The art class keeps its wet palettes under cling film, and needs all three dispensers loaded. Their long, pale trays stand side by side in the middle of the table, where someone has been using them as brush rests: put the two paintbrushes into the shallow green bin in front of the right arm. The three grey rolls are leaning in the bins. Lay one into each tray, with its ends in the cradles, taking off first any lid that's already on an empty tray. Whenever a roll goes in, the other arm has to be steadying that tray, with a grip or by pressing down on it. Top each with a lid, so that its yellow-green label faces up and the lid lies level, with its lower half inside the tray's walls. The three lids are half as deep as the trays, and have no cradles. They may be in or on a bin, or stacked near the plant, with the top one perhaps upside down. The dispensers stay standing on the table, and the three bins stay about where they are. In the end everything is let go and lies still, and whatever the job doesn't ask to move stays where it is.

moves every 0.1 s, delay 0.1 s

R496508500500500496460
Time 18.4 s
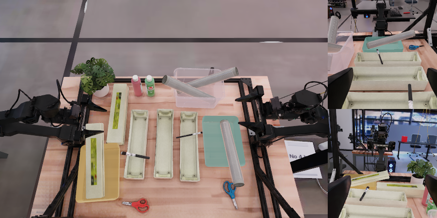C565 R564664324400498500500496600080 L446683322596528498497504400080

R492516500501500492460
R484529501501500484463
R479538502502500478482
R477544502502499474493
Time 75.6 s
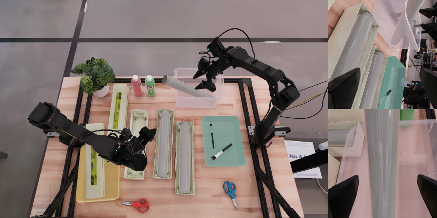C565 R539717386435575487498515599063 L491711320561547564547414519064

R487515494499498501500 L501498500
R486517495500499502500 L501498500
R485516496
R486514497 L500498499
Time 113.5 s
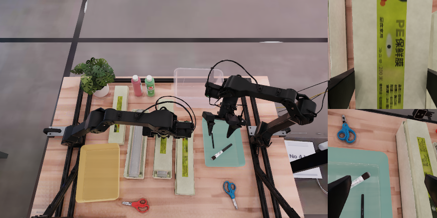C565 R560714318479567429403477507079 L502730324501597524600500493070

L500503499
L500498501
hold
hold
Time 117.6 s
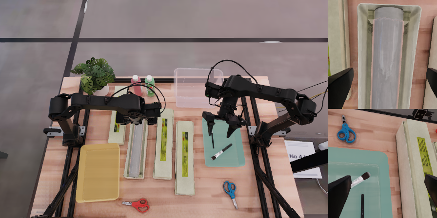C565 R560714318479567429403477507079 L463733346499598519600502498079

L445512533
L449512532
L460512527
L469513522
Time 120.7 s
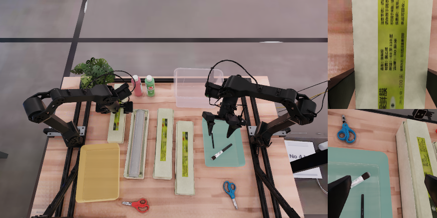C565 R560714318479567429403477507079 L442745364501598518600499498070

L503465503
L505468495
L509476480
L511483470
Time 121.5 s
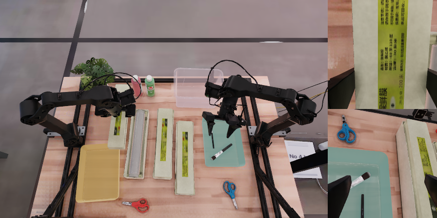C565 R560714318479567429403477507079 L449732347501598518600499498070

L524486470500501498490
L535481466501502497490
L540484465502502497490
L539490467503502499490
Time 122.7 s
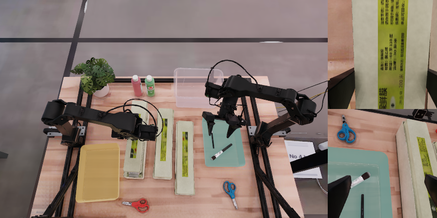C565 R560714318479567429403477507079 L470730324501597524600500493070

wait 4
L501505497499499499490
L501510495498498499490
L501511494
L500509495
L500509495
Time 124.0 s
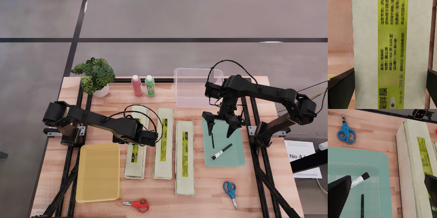C565 R560714318479567429403477507079 L470736319502597523600499494070

L500505498497500500490
L500506501496500500490
L500505501496501500490
L500505502
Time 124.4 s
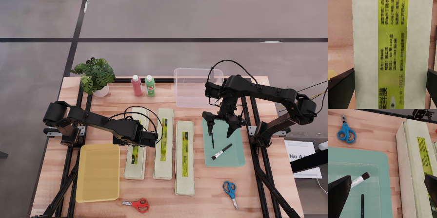C565 R560714318479567429403477507079 L470739319502598518600499495070

L500505502
L499504501500500500514
L499502500500500500511
L500500500500500500510
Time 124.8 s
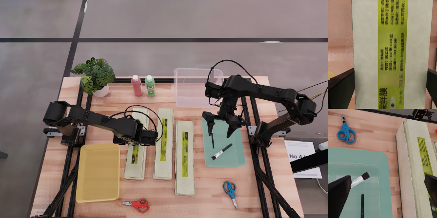C565 R560714318479567429403477507079 L470740319502598518600499495078

hold
hold
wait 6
L499492499
L499483497
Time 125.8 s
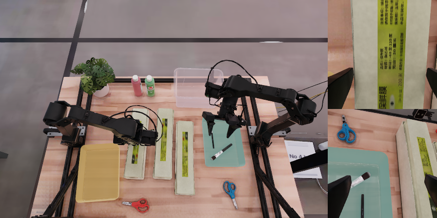C565 R560714318479567429403477507079 L470738319502598517600498494079

L495477497
L491476497
L478474500
L468473502
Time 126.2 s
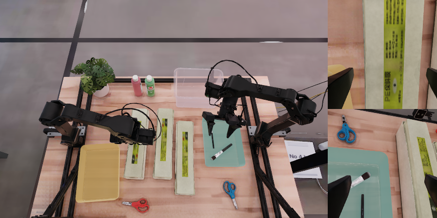C565 R560714318479567429403477507079 L466729318503598517600498494079

L465476504
L467479504
L475484503
L482488502
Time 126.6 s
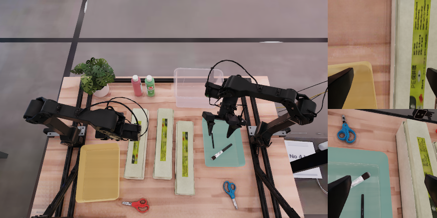C565 R560714318479567429403477507079 L454720320502598518600499494079

L490495501
L496499500
hold
hold
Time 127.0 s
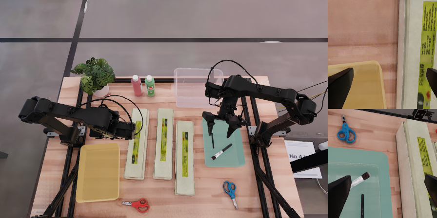C565 R560714318479567429403477507079 L451718320502598518600499494079

hold
hold
hold
hold
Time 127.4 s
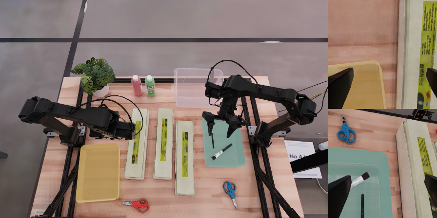C565 R560714318479567429403477507079 L451718320502598518600499494079

hold
hold
hold
hold
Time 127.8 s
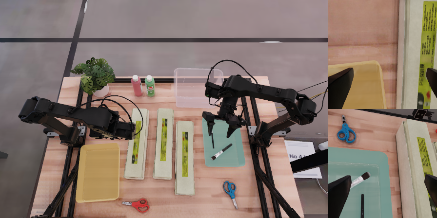C565 R560714318479567429403477507079 L451718320502598518600499494079

hold
hold
hold
hold
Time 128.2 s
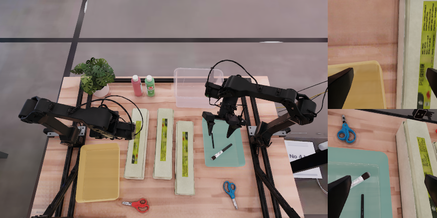C565 R560714318479567429403477507079 L451718320502598518600499494079

done
